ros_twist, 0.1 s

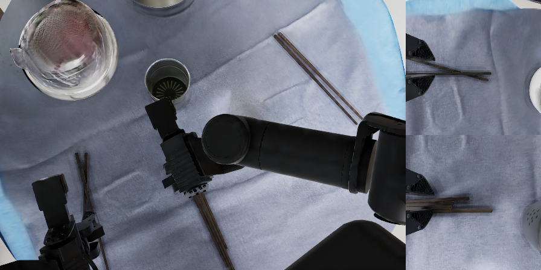R 331 -22 15, 1 0 -100, -13 -99 0, 22. L 363 193 91, 36 -10 -93, -26 -97 0, 23. Camera 169 51 1253, 18 -11 -98, -52 -85 0

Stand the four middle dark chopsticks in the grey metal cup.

right_twist: {linear: {x: -0.006, y: 0.004, z: 0.128}, angular: {x: 0.03, y: -0.05, z: 0.00}}
right_gripper: {position: 0.000}
left_twist: {linear: {x: 0.000, y: 0.000, z: 0.000}, angular: {x: 0.00, y: 0.00, z: 0.00}}
left_gripper: {position: 0.024}
